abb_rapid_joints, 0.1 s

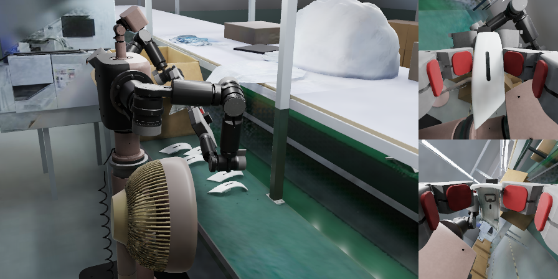R joints -7 77 -72 -85 87 -89 61, 287 -38 383, 20 94 26, 48 14 -86, 9. L joints -38 53 73 -119 -46 -58 -89, 266 -19 371, -18 -97 -16, -56 -3 83, 18. Camera -322 -1718 867, 35 87 -34, 93 -37 0
T_ROB_R: MoveAbsJ [-6.6,77.4,-71.9,-85.3,87.1,-88.9,60.7], vmax, fine, tool0;
T_ROB_R: g_MoveTo 8.7;
T_ROB_L: MoveAbsJ [-38.1,53.1,73.5,-118.6,-45.6,-57.7,-89.2], vmax, fine, tool0;
T_ROB_L: g_MoveTo 18.4;

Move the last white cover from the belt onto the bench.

T_ROB_R: MoveAbsJ [-6.7,77.3,-72.0,-85.3,87.1,-88.8,60.9], vmax, fine, tool0;
T_ROB_R: g_MoveTo 0.0;
T_ROB_L: MoveAbsJ [-37.3,52.5,72.1,-118.7,-45.1,-56.4,-89.6], vmax, fine, tool0;
T_ROB_L: g_MoveTo 2.5;
